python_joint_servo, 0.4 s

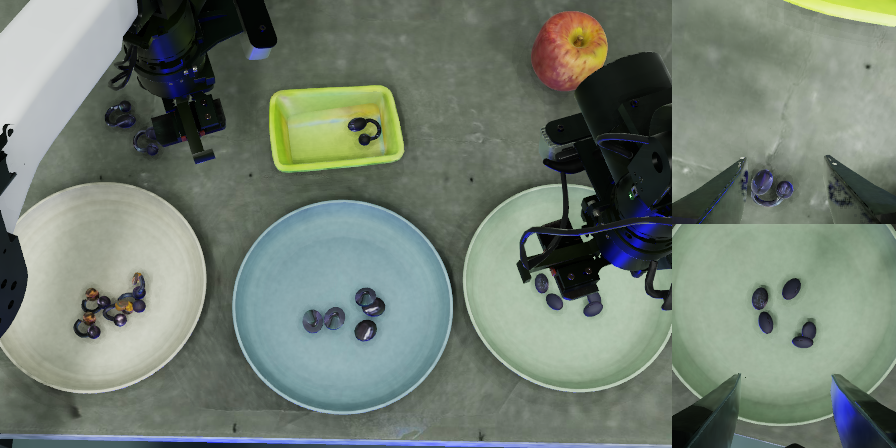R joints 20 90 72 -70 0 0, 264 -211 109, -1 0 -100, 32 -95 0, 45. L joints -21 129 114 -73 0 50, 419 148 59, 0 -1 -100, -94 -34 0, 37. Camera 26 6 866, 34 0 -94, 3 -100 1
right.servo_j([0.351, 1.575, 1.262, -1.229, 0.000, 0.009])
right.gripper.move(0.045)
left.servo_j([-0.359, 2.253, 1.988, -1.267, -0.008, 0.867])
left.gripper.move(0.037)

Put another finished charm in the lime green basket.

right.gripper.move(0.044)
left.servo_j([-0.271, 2.194, 1.902, -1.273, -0.017, 1.089])
